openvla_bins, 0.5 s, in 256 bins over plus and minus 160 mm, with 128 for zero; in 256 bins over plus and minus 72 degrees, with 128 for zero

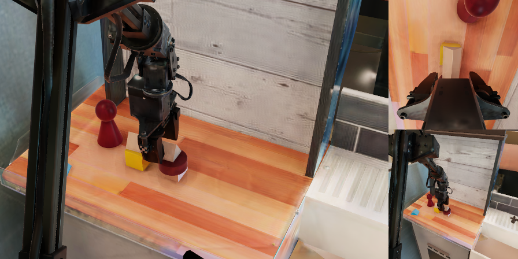R -46 19 752, 0 77 64, 37 -60 71, 48. Camera 530, 0 -78 -63

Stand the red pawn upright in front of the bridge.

117 106 118 127 135 134 239
